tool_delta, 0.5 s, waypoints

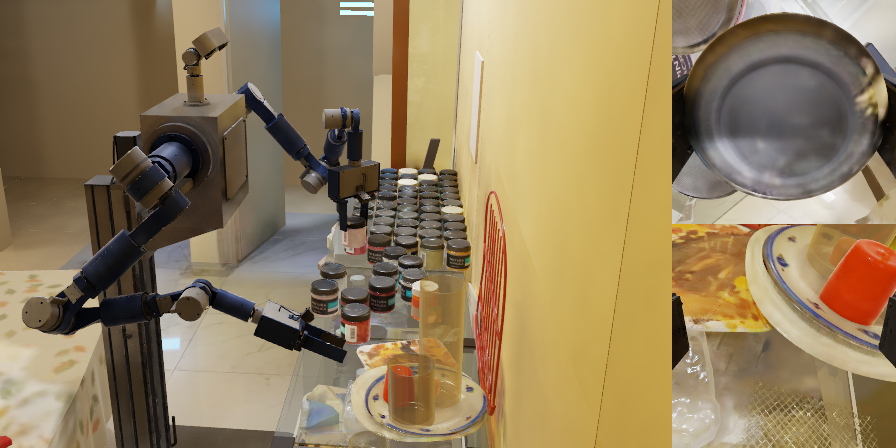R 5 755 1322, 92 38 -10, 1 -27 -96, 86. L 50 718 1969, -1 100 -1, -78 -1 -63, 68. Camera 836, 0 34 94, 100 0 0

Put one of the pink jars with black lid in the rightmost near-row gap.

R500500500500500500500 L498499552501500499482
